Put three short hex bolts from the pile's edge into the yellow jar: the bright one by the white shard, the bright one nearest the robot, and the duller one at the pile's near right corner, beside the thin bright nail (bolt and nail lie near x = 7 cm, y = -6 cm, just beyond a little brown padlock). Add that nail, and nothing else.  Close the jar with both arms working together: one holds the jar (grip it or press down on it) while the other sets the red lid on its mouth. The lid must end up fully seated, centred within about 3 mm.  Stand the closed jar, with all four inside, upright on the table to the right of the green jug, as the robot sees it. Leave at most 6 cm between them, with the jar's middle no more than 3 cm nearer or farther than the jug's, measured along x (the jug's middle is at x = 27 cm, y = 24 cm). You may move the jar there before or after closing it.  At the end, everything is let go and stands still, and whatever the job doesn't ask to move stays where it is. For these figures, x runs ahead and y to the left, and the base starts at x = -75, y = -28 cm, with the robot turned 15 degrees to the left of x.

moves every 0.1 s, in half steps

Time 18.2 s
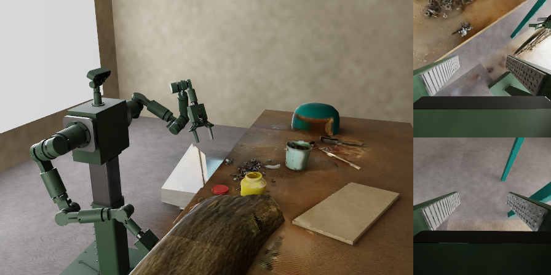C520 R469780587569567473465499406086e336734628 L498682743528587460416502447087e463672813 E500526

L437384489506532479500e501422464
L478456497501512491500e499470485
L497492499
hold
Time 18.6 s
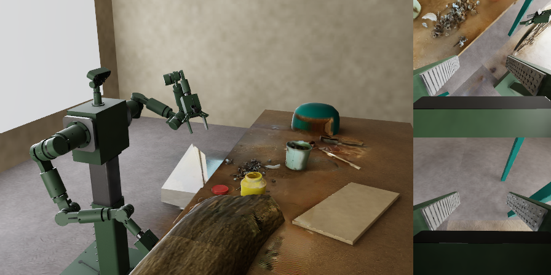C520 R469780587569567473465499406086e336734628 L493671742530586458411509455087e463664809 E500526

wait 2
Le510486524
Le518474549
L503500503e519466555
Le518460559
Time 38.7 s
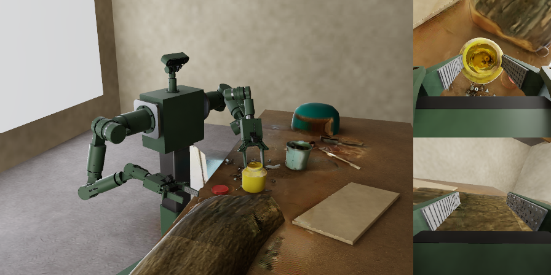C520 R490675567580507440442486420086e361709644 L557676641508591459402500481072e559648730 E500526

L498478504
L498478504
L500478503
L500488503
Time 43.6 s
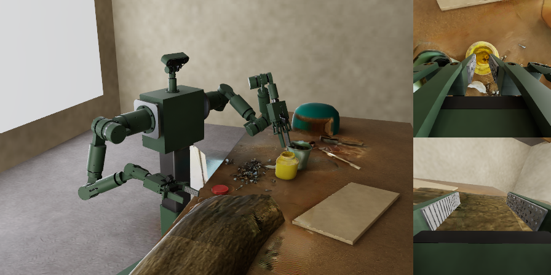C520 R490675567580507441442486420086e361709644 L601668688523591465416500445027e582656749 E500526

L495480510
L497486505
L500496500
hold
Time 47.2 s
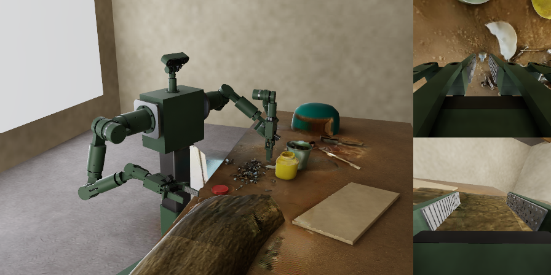C520 R490675567580507440442485420086e361709644 L588703727500600500459500409027e598664781 E500526

L500514500
L501512502
L500512500
L500512500
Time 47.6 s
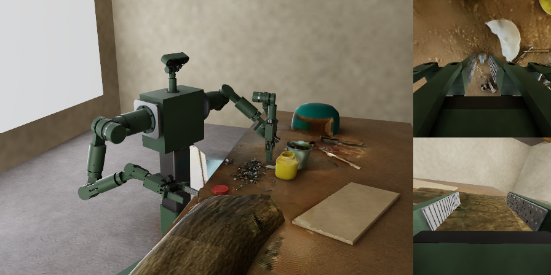C520 R490675567580507440442485420086e361709644 L588706727500600500459500409027e597666782 E500526

L500506500500500500473
L500500500500500500473
L500500500500500500484
L500500500500500500484
L498498501500500500484
L498486501
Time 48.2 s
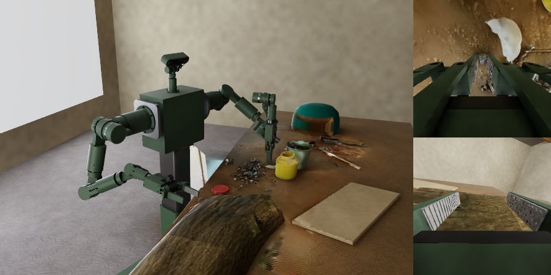C520 R490675567580507440442485420086e361709644 L588706727500600500459500409018e597666782 E500526

L500476500
L502472499
L502472499
L500478497
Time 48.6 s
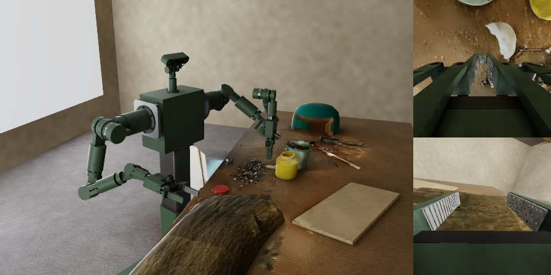C520 R490675567580507440442485420086e361709644 L588701727500600500459500409018e598663780 E500526

L500482494
L503484495
L503484495
L500490497
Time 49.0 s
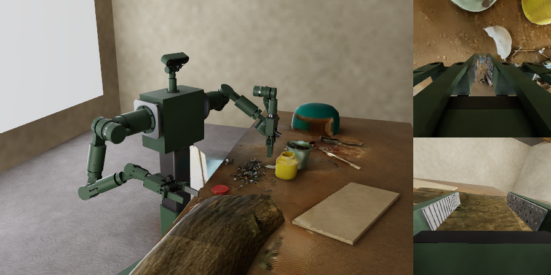C520 R490675567580507440442485420086e361709644 L588697726500600500460500409018e598661779 E500526

hold
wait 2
L508492488499496498490e498496491
L527470455492484497490e491488465
L545444421485472495490e480476438
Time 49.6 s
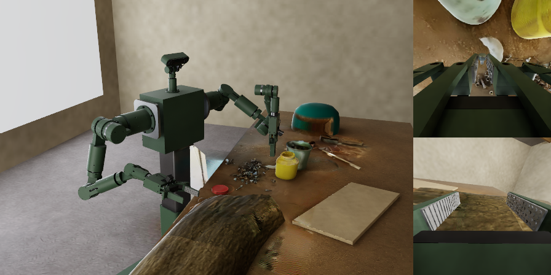C520 R490675567580507441442485420086e361709644 L593693719502600496468497405018e596658773 E500526

L550424406485466495490e470462417
L543416407487462498490e460450405
L527418415490462501490e448444404
L507428432496466501490e444442411
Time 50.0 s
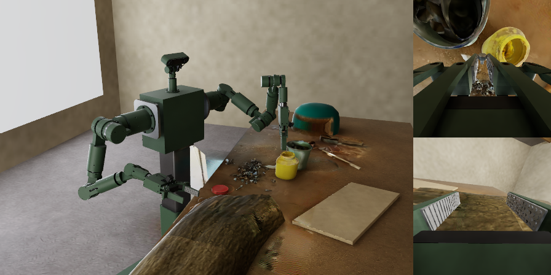C520 R490675567580507441442486420086e361709644 L601677701506599489494489401018e589650755 E500526

L492442451501474502490e444444427
L485458468504482502490e453454446
L487476482504490502490e470472468
L493490492e488490489
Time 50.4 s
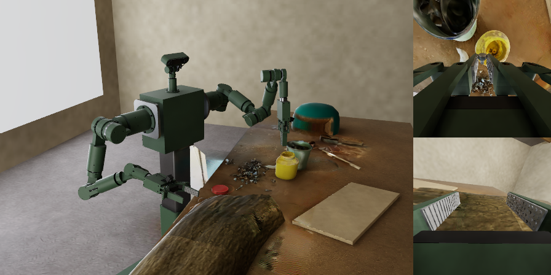C520 R490675567580507440442486420086e361709644 L599668694506600492510492401018e579640743 E500526

hold
hold
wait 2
L503506492
L505512482
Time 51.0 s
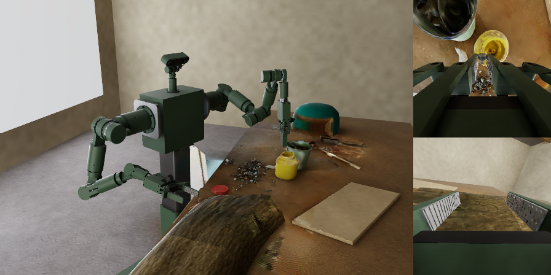C520 R490675567580507440442486420086e361709644 L600669692506600492509492401018e578640743 E500526

L504514480
L505512482
L507512481
L506514479
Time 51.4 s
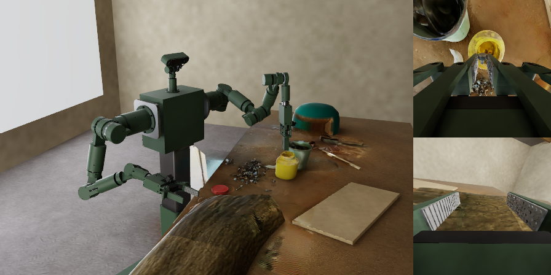C520 R490675567580507440442486420086e361709644 L601672688506600492509492401018e578639742 E500526

L504514480
L505512482501500502490
L504516489
L502522496
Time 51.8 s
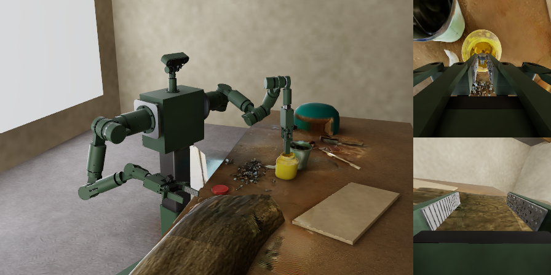C520 R490675567580507440442486420086e361709644 L602676684505600493509492401018e577639741 E500526

L502526499
L502526499e490524495
L502526499e490524495
L499526498
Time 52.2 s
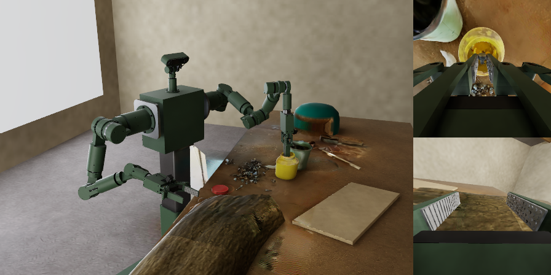C520 R490675567580507440442486420086e361709644 L602682684505600493510492401018e576644741 E500526

L502524499
L502524499
L502524499
L502526499
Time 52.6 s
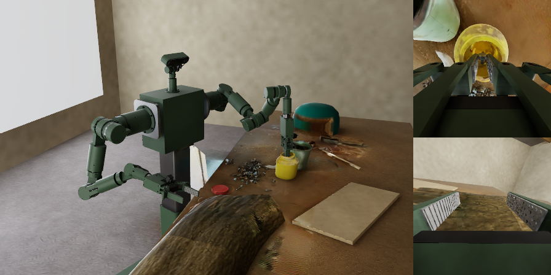C520 R490675567580507440442486420086e361709644 L602686683505600493510492401018e576648742 E500526

L500526500
L500524500
L502512499500500500514
L500502500500500500508
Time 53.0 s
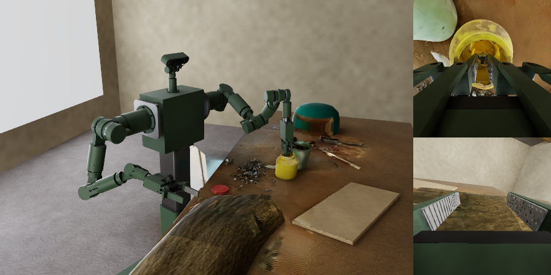C520 R490675567580507440442486420086e361709644 L603691683505600492509492401020e576651742 E500526

L501500502500500500506
hold
hold
hold
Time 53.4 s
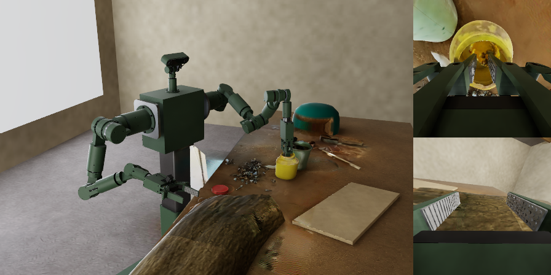C520 R490675567580507440442486420086e361709644 L603691683505600492509492401023e576651743 E500526

L498490501
L498478501
L500474500
L498474501e491482489
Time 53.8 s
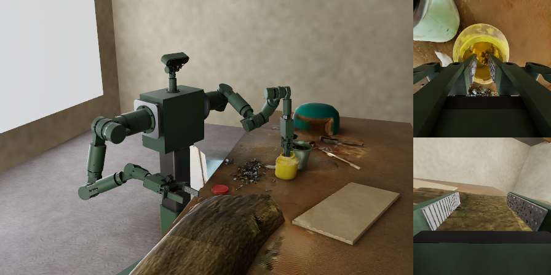C520 R490675567580507440442486420086e361709644 L603687684505600493509492401023e576649742 E500526

L498474501e491484489
L497474500
L498474501
L498474501
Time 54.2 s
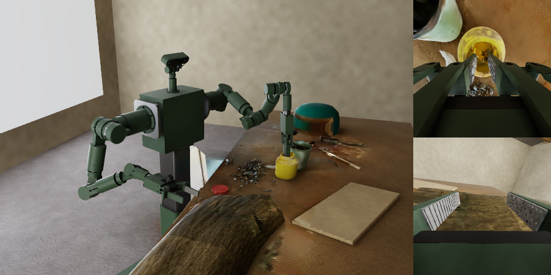C520 R490675567580507440442486420086e361709644 L602682684505600493509492401023e575645740 E500526

L498474501
L500474500
L501474502
L500474503
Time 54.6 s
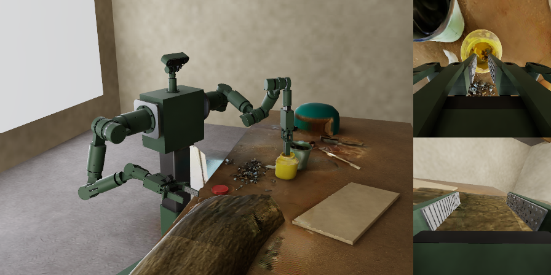C520 R490675567580507440442486420086e361709644 L602676685505600493509492401023e575641740 E500526

L495480504500500500495
L491486505500500500495
L491486505
L491486505499500498500
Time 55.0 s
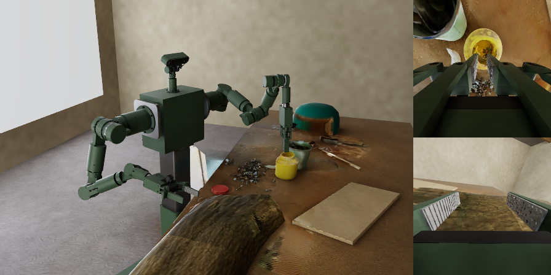C520 R490675567580507440442486420086e361709644 L601673686505600493509492401018e575639740 E500526

L494492502e492504494
hold
hold
hold
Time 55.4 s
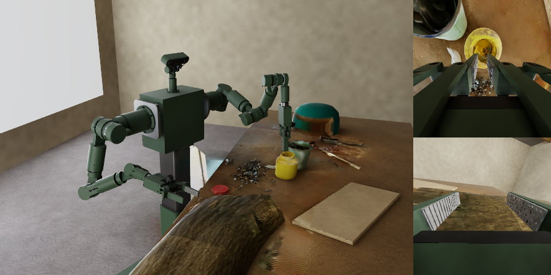C520 R490675567580507440442486420086e361709644 L600672686506600492509492401018e574640739 E500526

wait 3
L499496498497502500500e501500502
L495490488495508497500e507502505
L486480478491516492500e509500508
L475474471486524491500e515504511
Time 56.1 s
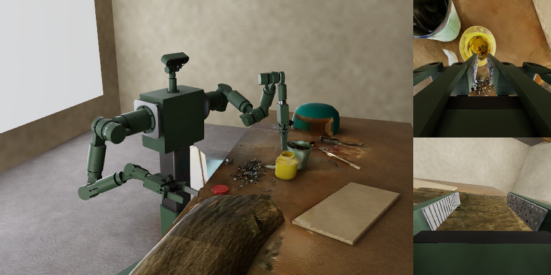C520 R490675567580507440442486420086e361709644 L597669682509599485499485401018e576640740 E500526

L461474468485532489500e518506514
L444476472485542486500e520508517
L422484481487550485500e523510520
L400500495492556485500e524510521
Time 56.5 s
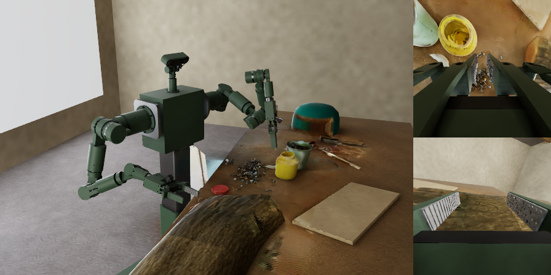C520 R490675567580507440442486420086e361709644 L581665677511595471463477410018e580642744 E500526

L384518516498560486500e524510521
L375538543505564488500e523510523
L369556572512566489500e523510523
L376570601516566491500e521512524
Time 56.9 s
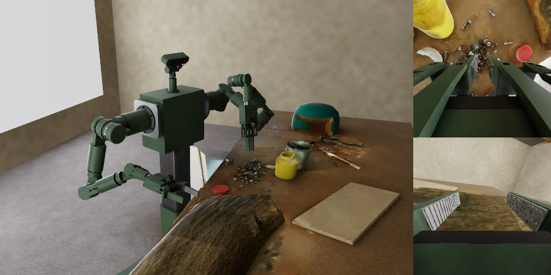C520 R490675567580507440442485420086e361709644 L556673686505596472426485435018e585644748 E500526

L390578626522566494500e520512523
L407578643526562493500e516510521
L429570650527554495500e513508518
L451556644527546498500e513508518
